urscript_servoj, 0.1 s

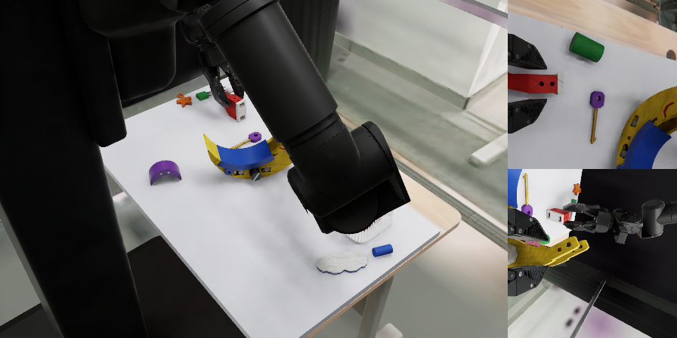R joints -14 -42 67 -74 -5 -41 -2, 346 -17 184, 46 87 -15, 85 -38 38, 34. L joints -69 47 -133 -66 45 -17 -25, 369 260 50, 6 -52 -85, -99 -11 0, 44. Camera -320 -720 898, 45 58 -68, 79 -61 0
servoj([-0.2526, -0.7279, 1.1631, -1.2835, -0.0839, -0.7179, -0.0373]) # right
rq_move(175) # right
servoj([-1.1989, 0.8283, -2.3166, -1.1462, 0.7880, -0.2953, -0.4353]) # left
rq_move(152) # left

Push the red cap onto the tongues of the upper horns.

rq_move(255) # right
rq_move(255) # left
